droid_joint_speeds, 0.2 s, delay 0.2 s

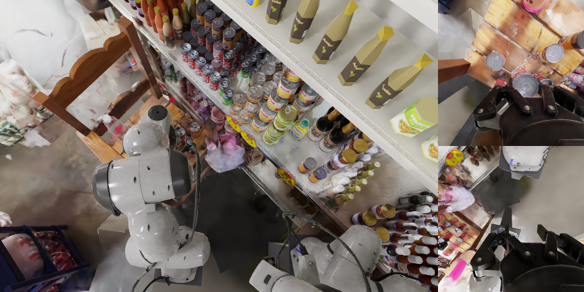R joints 60 -73 31 -158 32 93 -32, -64 -23 455, -1 9 -100, -98 -21 -1, 72. L joints 4 16 10 -145 6 162 99, 441 408 149, -1 9 -100, 100 -3 -1, 56. Camera 72 133 1335, 30 2 -95, 8 -100 0

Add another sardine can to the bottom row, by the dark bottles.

[0.00, 0.00, 0.00, -0.01, 0.00, 0.00, 0.00, 0.20, 0.00, 0.00, 0.00, 0.00, 0.00, 0.00, 0.00, 0.82]
